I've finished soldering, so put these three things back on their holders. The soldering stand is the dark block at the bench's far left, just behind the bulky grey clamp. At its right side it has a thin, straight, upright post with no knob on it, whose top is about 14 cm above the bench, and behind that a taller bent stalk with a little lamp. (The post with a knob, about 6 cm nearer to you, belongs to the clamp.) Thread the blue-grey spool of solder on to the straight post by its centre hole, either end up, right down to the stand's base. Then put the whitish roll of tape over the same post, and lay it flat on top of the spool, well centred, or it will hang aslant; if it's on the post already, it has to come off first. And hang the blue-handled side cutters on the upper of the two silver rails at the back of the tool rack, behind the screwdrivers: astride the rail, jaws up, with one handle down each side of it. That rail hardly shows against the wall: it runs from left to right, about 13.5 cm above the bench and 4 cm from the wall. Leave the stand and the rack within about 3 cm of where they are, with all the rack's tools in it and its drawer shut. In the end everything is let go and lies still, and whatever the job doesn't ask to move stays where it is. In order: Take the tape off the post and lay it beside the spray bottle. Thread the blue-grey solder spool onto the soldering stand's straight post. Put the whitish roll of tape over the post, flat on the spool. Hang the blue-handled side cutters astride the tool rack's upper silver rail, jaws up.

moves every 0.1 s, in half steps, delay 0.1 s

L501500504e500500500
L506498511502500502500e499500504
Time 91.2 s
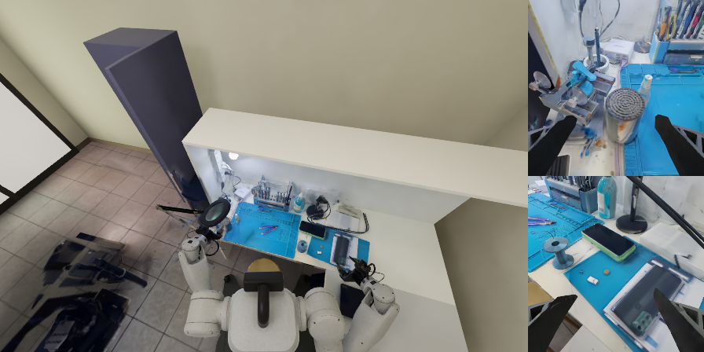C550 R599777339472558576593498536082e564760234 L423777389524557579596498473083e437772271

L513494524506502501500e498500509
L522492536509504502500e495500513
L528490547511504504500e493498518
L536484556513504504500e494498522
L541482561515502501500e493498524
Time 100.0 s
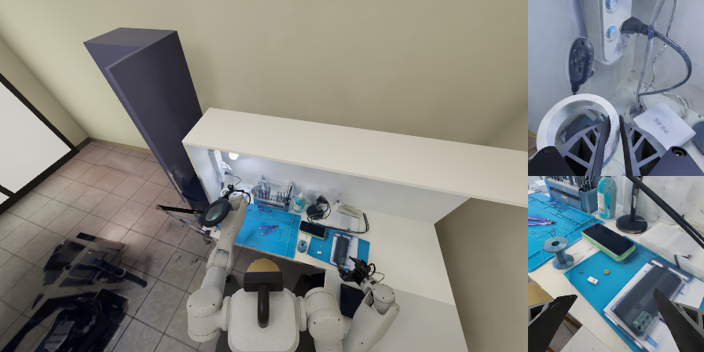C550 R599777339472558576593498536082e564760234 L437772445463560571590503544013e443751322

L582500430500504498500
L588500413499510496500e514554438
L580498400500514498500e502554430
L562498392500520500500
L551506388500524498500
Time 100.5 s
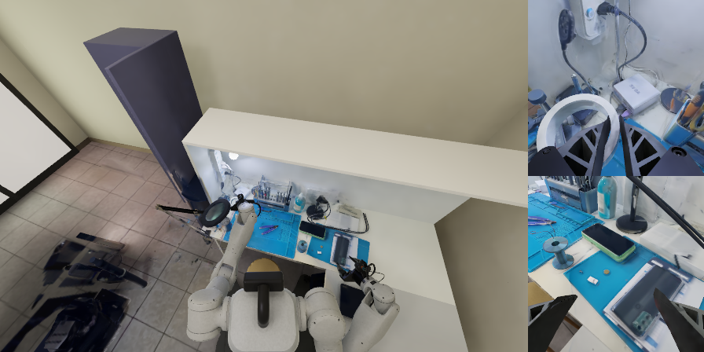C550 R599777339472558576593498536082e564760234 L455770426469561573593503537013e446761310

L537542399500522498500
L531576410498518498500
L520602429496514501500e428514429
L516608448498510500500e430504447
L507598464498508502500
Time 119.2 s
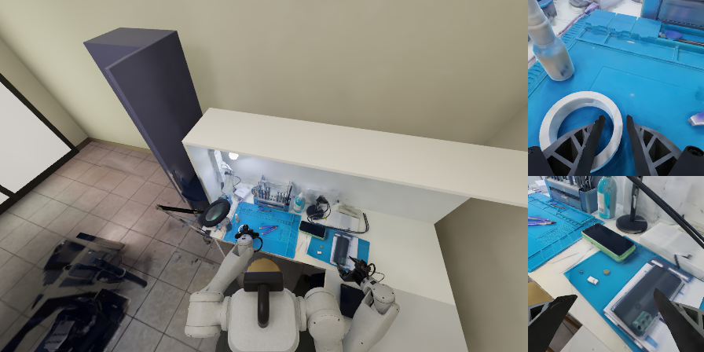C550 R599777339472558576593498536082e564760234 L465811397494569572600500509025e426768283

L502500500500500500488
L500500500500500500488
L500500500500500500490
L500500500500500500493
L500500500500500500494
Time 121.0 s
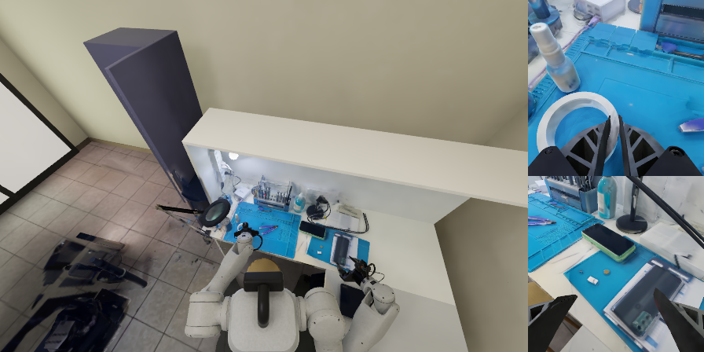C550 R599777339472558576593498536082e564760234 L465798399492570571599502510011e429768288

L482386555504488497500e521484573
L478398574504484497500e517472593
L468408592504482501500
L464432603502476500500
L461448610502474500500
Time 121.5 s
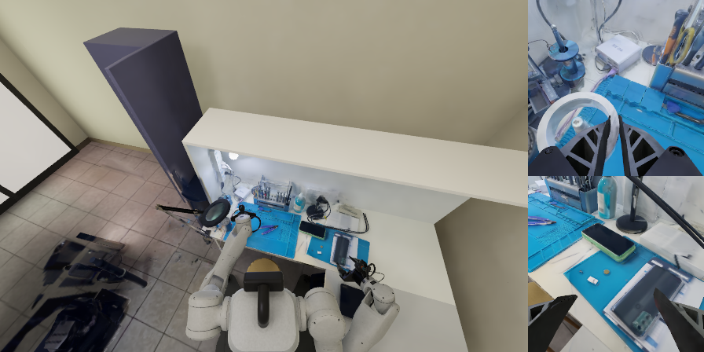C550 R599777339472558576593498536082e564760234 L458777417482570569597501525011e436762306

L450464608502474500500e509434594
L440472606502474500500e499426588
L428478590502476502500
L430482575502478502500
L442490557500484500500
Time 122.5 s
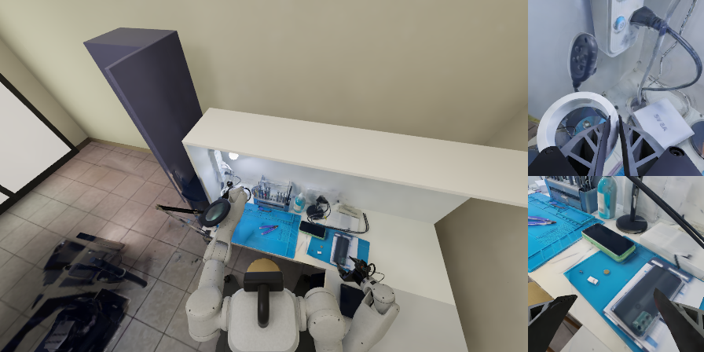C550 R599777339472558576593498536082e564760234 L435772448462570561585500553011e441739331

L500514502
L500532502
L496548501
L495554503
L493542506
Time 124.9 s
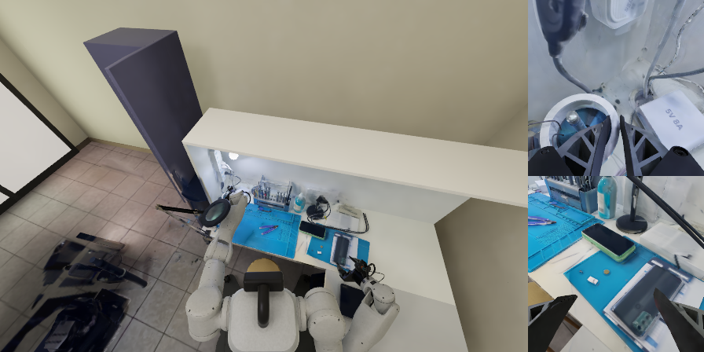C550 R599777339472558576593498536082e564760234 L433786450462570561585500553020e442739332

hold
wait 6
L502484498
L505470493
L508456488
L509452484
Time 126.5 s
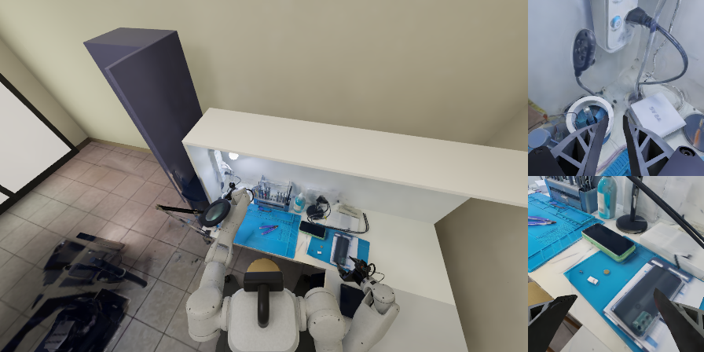C550 R599777339472558576593498536082e564760234 L440769443461569561585501553020e442743329

L516482489
L507492493
L504498497
hold
hold
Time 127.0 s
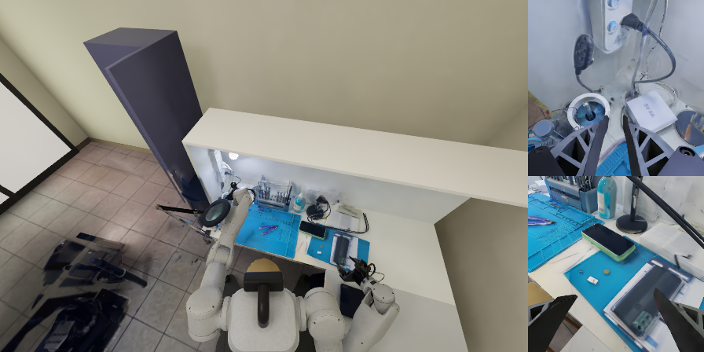C550 R599777339472558576593498536082e564760234 L442766441462569561585500553020e443744328

hold
L511506492500512500540
L523514483498522500540
L536532466496538503531
L552542455496554503512
L554550444495560503500
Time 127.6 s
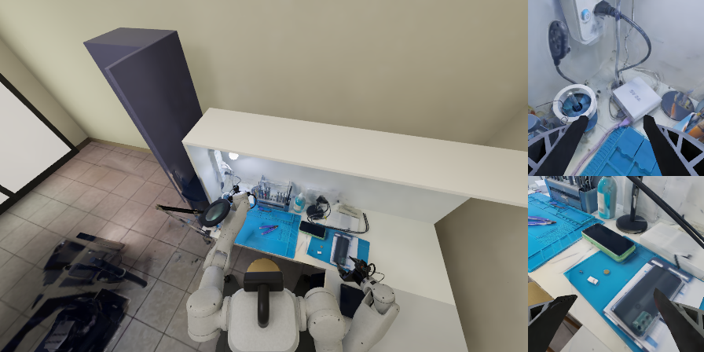C550 R599777339472558576593498536082e564760234 L452770435481570568596501527063e435749322

L554552442495560505500e393500456
L554550442495560505500e383476468
L546550444495562507500
L546544446495562507500
L548544445495560507500
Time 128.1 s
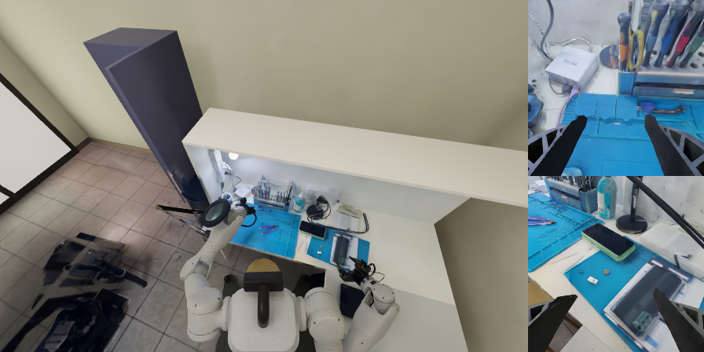C550 R599777339472558576593498536082e564760234 L468782422517573566597501474063e414747314

L551542449495560507500e437428513
L551542449497562507500e454424524
L542540455498562509500
L544540454497560507500
L545536458497554505500
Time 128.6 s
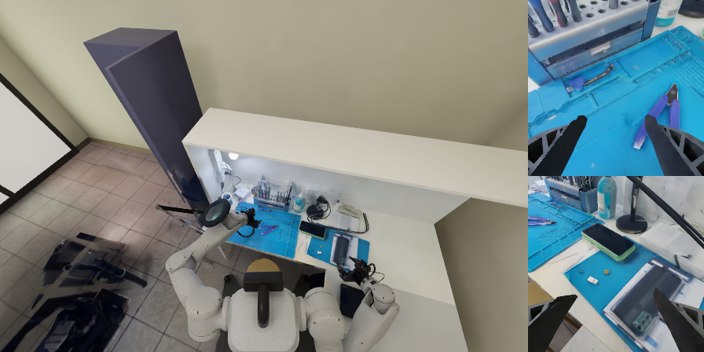C550 R599777339472558576593498536082e564760234 L485794407548576544566502425063e404734317

L543534463497548505500
L539524470498540502500
L532520475498534502500
L522516485498524502500
L514510491498516502500
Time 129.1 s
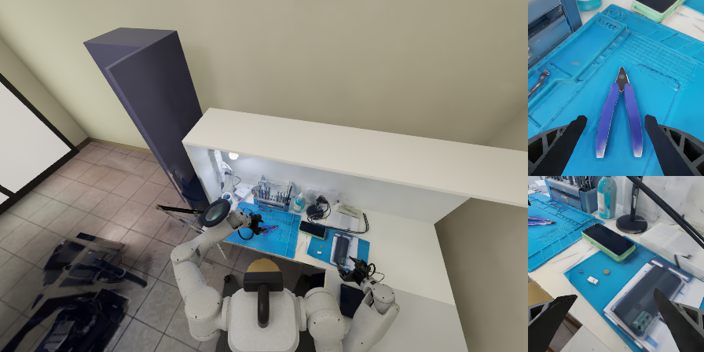C550 R599777339472558576593498536082e564760234 L495801397559578521533500406063e408729324

L507504496500508502500
hold
hold
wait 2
L507512503
L513526505
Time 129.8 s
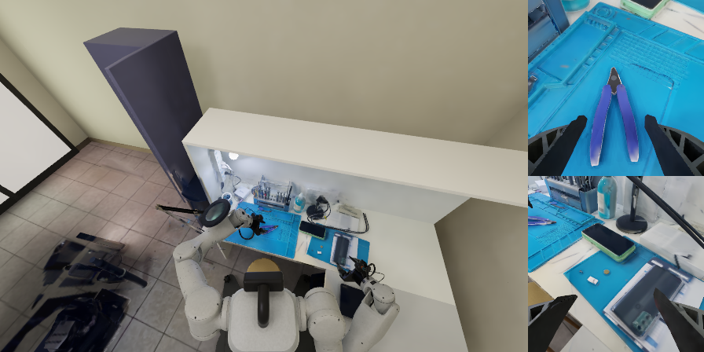C550 R599777339472558576593498536082e564760234 L497802397559579518528500404063e410729325

L517540503
L515546501
L510538498
L504528497
L502514498
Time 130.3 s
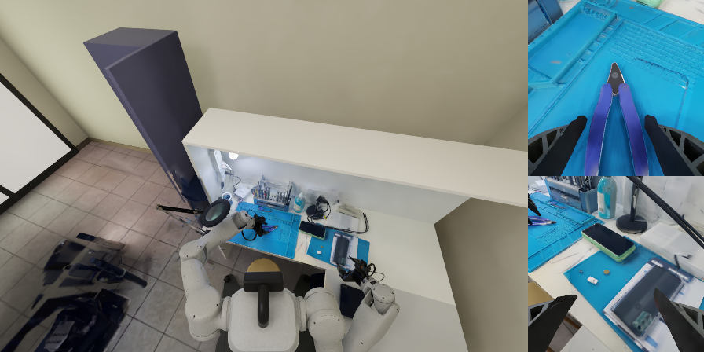C550 R599777339472558576593498536082e564760234 L500810398559579518528501404063e415732327

L500508498
hold
hold
hold
hold
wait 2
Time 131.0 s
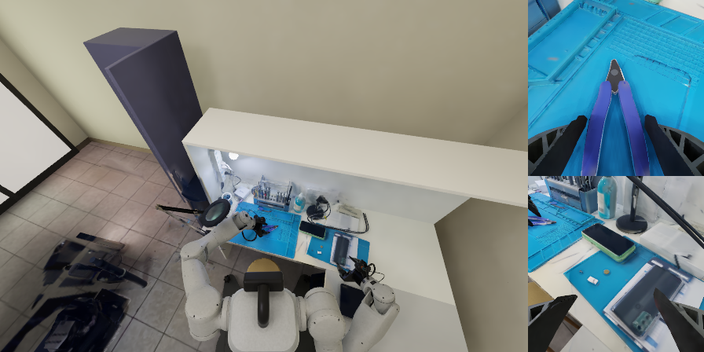C550 R599777339472558576593498536082e564760234 L500811398559579518528500404063e415733327

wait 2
R500500500500500500460 L500500500500498500460
R500500500500500500460 L500500500500498500460
R500500500500500500463 L500498498500500498460
R500500500500500500482 L498498500500500498460
R500500500500500500493 L498498500500500500460
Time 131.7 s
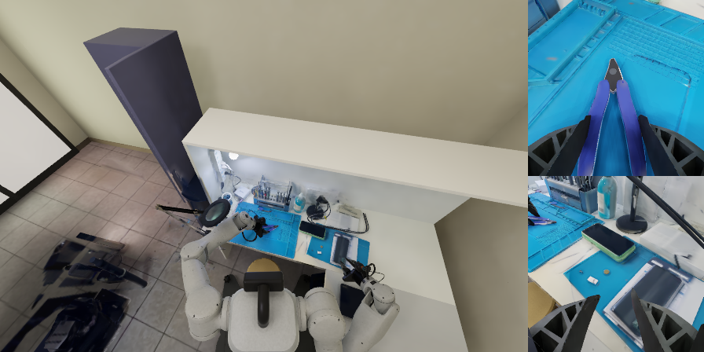C550 R599777339472558576593498536034e564760234 L500812397559579518528501404050e415733327

hold
hold
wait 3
R481498508497498507500
R465496517497498515500
R433492534495494526500 L502476500
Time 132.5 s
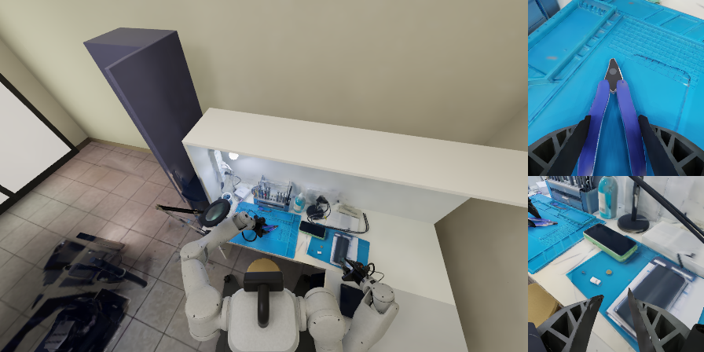C550 R597777339470558575593502536031e564760235 L500812397559579518528500404050e414733326

R411490543491492535500e533490500 L502452498502500498490
R396488550491492538500e537490503 L508414480515502485490
R393498544488492539500 L511392461525504474490
R391492548488490541500 L512400436530508467490
R392486552490490541500 L512412430536508464490
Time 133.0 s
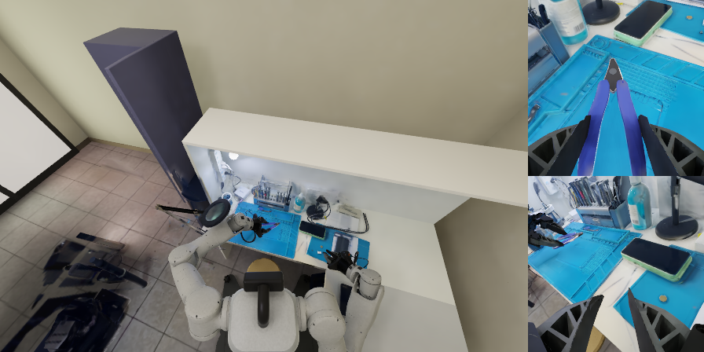C550 R573775350448551568585536538031e569761239 L503792393569567526526510404050e404730320

R394488552492492542500e497522546 L507434433529508470490
R392488552492492542500e535496522 L505450444522506475490
R393492548488492541500 L503466465517504484490
R393500544486490540500 L503480473510502490490
R402502538487490535500 L502490487505500495490
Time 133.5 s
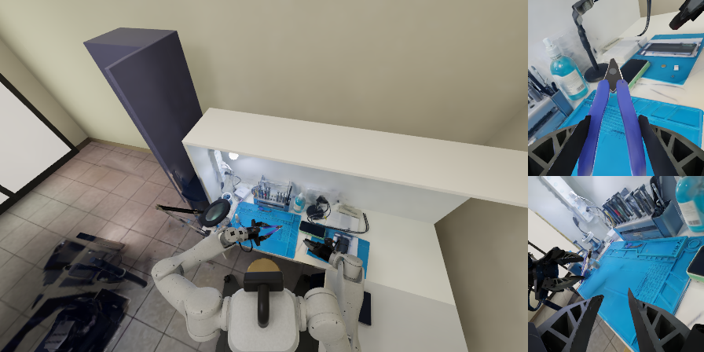C550 R543771365426530560559571538031e574763249 L506775380584541535526527407050e392729307

R412494540490492533500e499516545 L499500494
R431494532493494526500
R444494526494496522500
R459496519495498517500
R470498512498498511500e513498514
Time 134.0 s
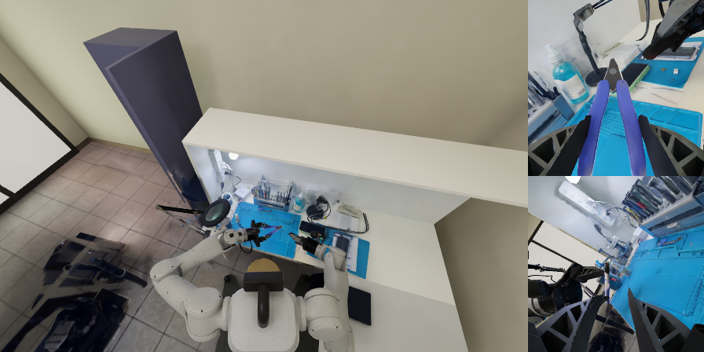C550 R528770372418516556541584535031e573766257 L505775379584540536526528407050e391729305

R485498507e522492506
R496504501
hold
hold
hold
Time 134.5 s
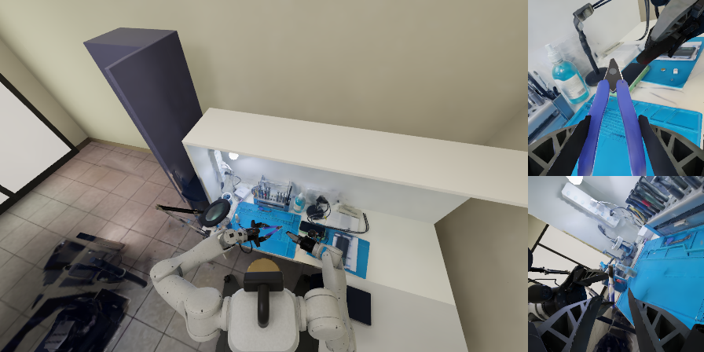C550 R525769373418514555538586535031e574766259 L505775379584540536526528407050e391729305

hold
R482500514498498502500
R464500526499498504500
R453498530
R453500532501500504500e510500531
R462500526e525492523
R470508514
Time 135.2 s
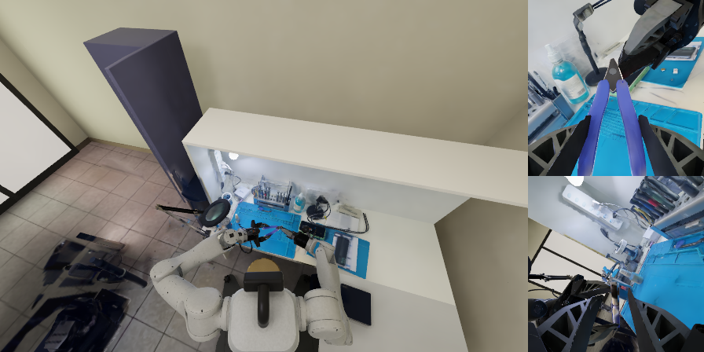C550 R516769380417511555535587535031e573768265 L505775379584540536526528407050e391729305

R483504507
R495500503e507498505
Re508496500
hold
hold
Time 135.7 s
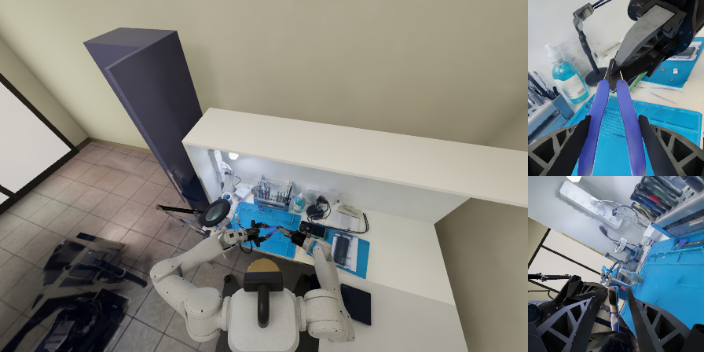C550 R513770382417512554535587535031e575767267 L505775379584540536526528407050e391729305

R500500500500500500470
R500500500500500500470
R500500500500500500485
R500500498500500500495
R500500498500500500495
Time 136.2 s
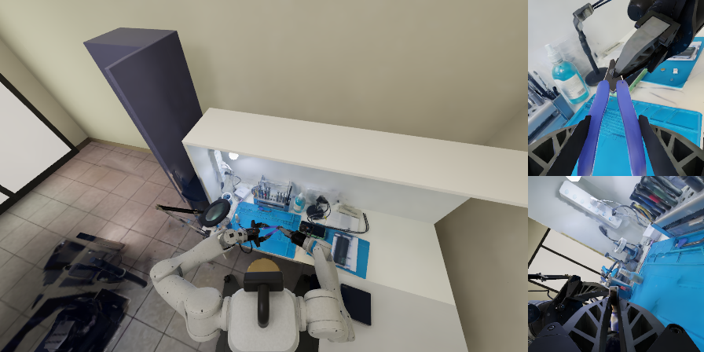C550 R513770382417512554535587535006e575767267 L505775379584540536526528407050e391729305

R500500500500500500495
R500500500
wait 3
L500500500500500500523
L500500500500500500523
L500502500500500500518
hold
hold
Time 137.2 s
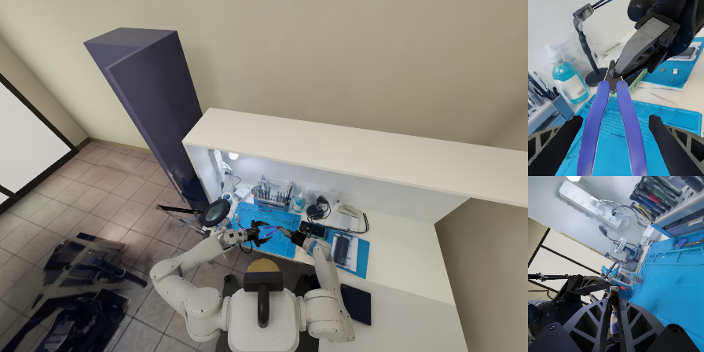C550 R513770382417512554535587535006e575767267 L505775379584540535526528407071e391729305

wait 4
L487494495
L473486487
R498492513502504489495e529488511 L447476480
R499482527504508479495e533486520 L432470475
R497464546508514460495 L424474479
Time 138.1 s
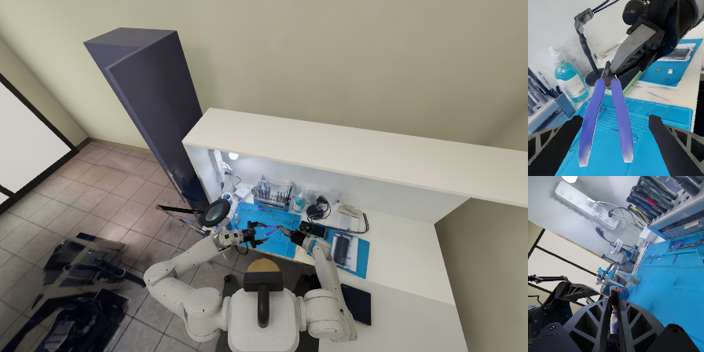C550 R514770384419516557541585534006e577766269 L499772376585540535525528407071e387725300

R497452564510520449495 L425478481
R492436573515520444495e497496588 L434484485
R493436577515520442495e499486608 L443488489
R493436577514520440495 L462492491
R489434578512520440495 L472494493
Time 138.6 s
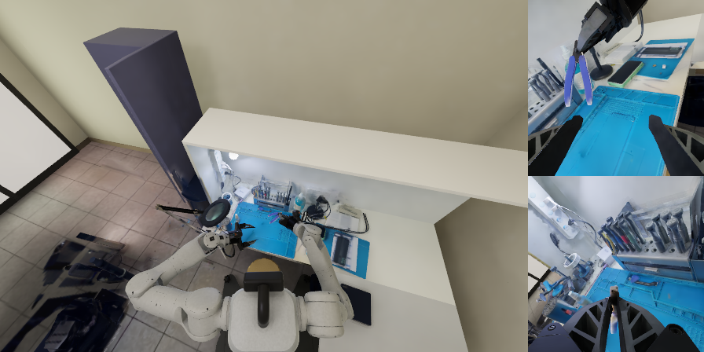C550 R515760401448546572582550527006e576764288 L483768371585540535526528407071e380716290

R491432587511524443495 L487496495
R495434599511526445495e452442634 L496498499
R504444609506528458495e460426624
R516452617503530467495
R520464618500530482495
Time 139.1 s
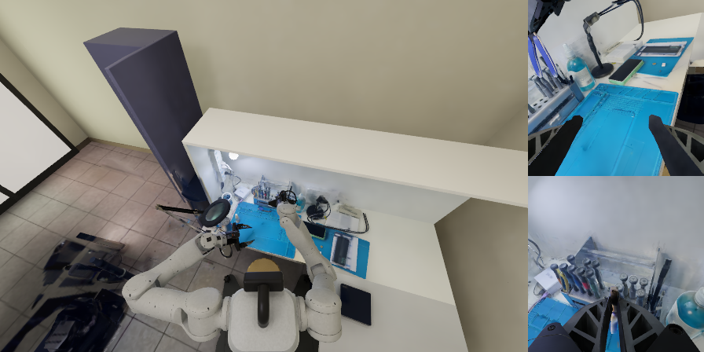C550 R516747425492556582600506506006e562753318 L480767371584540536526528407071e379714288

R524474618497530495495
R528496609496524499495e472416565
R526512597498518498495e484420552
R529528574499512496495
R521534555499506496495
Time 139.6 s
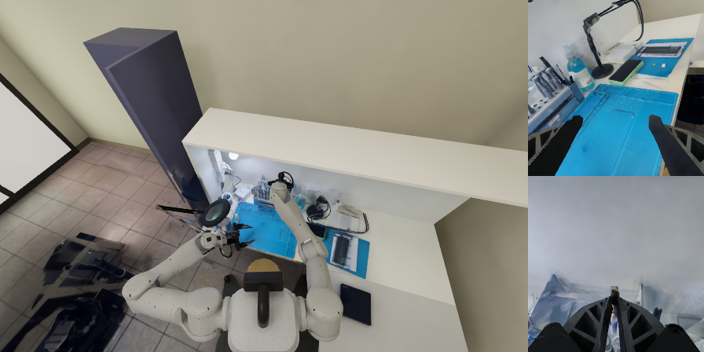C550 R522747454512557581599501485006e552735335 L481767371584540536526528407071e379714288

R513530536
R511518522
R506506511
R503500504
R498496502
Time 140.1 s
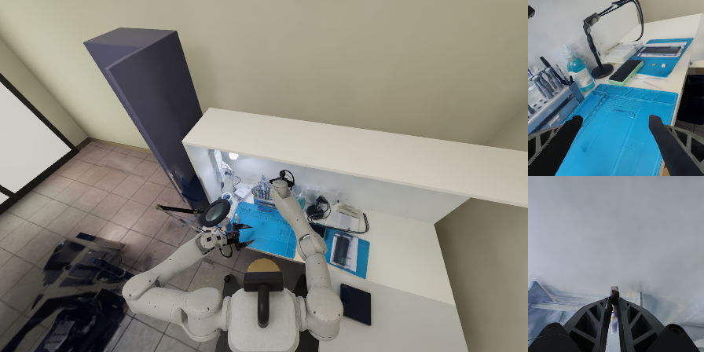C550 R524752459513558580599500484006e550731338 L481767371584540536526528407071e379714288

R500496502
R500496502
R500496502
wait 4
R500514502
R501528506
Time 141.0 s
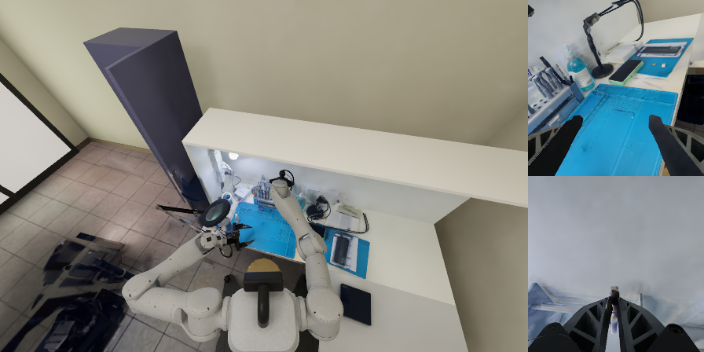C550 R524751460514558581599500484006e550730338 L480767371584540536526528407071e379714288

R503542505
R503548505
R504550507
R502550508
R503550505
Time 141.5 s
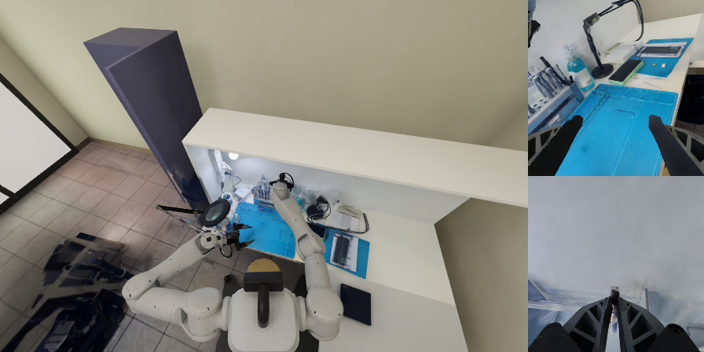C550 R524762462513557581599500484006e549731337 L480767371584540536526528407071e379714288

R503548505
R503540504
R503532504
R502518502
R502506500
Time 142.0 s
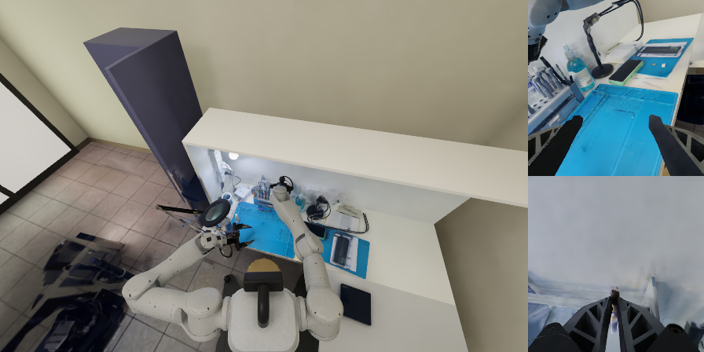C550 R525770464514557581599500484006e547731337 L480767371584540536526528407071e379714288

hold
hold
R500502498500500500519
R500502498500500500519
R500502498498500500514
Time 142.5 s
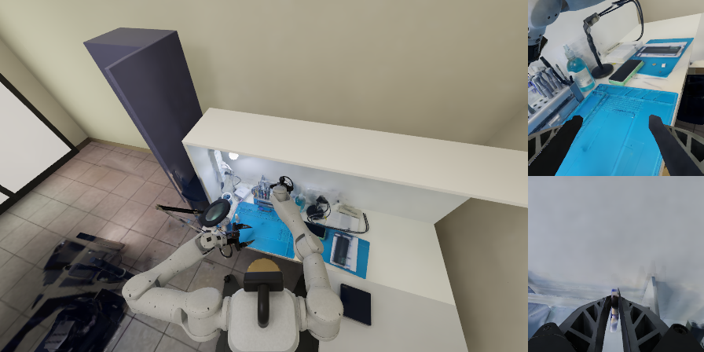C550 R524770464513557581599500484016e547731337 L480767371584540536526528407071e379714288

R502504500
hold
hold
hold
hold
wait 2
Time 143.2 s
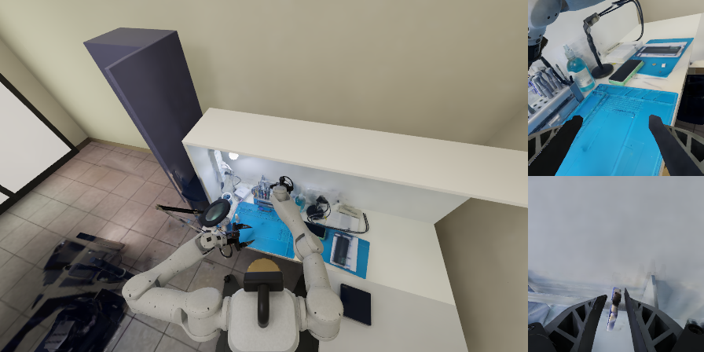C550 R525770464514558580599500484024e547732337 L480767371584540536526528407071e379714288

hold
R499488484
R496474468
R495464454
R491460447
R488452439
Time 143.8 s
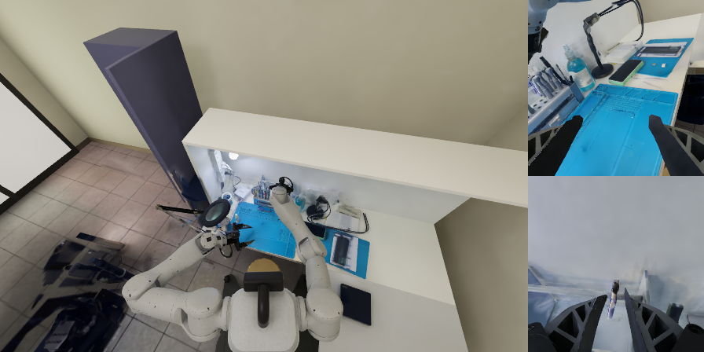C550 R524764456514558580599500483024e551736335 L480767371584540536526528407071e379714288

R488446431
R489450437
R491458447
R495472464
R497482476
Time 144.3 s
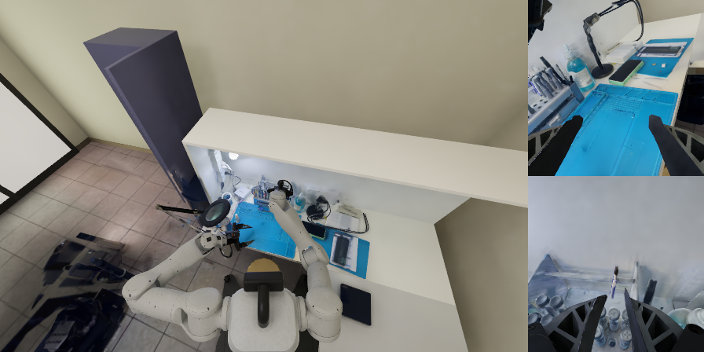C550 R521752442513558580599500484024e554744330 L480767371584540536526528407071e379714288

R499494486
R499500494e510500498
Re510498500
R504500501
hold
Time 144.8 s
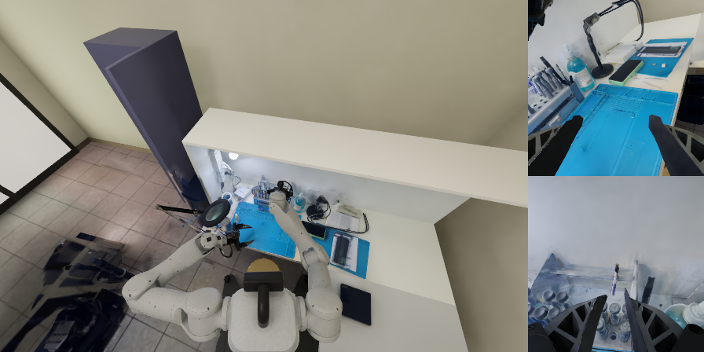C550 R520751439513558580599500484024e555744329 L480767371584540536526528407071e379714288

hold
hold
hold
hold
hold
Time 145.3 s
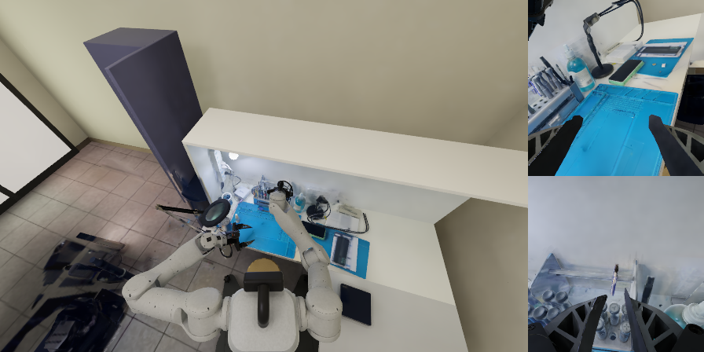C550 R520751439513558580599500484024e555744329 L480767371584540536526528407071e379714288

hold
hold
hold
hold
hold
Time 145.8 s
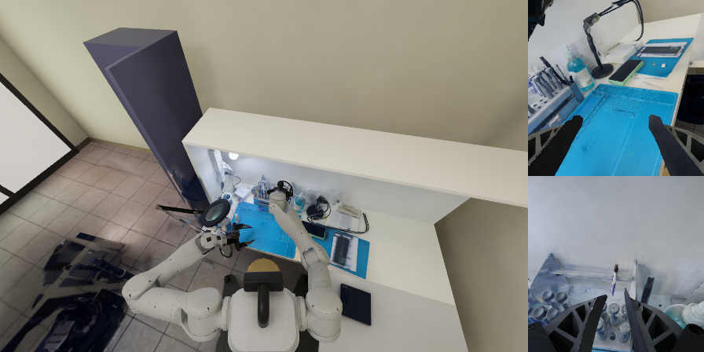C550 R521751439513558580599500484024e555744329 L480767371584540536526528407071e379714288

hold
hold
hold
hold
hold
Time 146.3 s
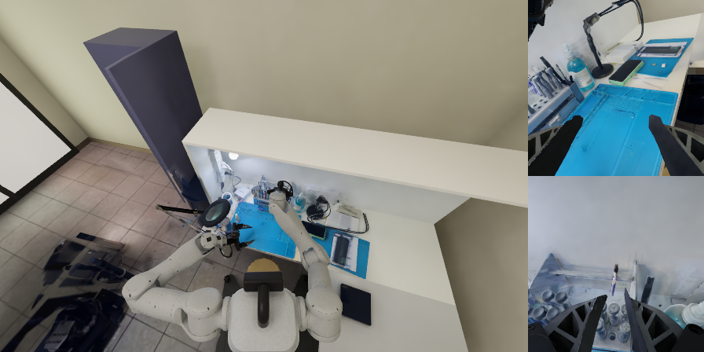C550 R521751439513558580599500484024e555744329 L480767371584540536526528407071e379714288

done
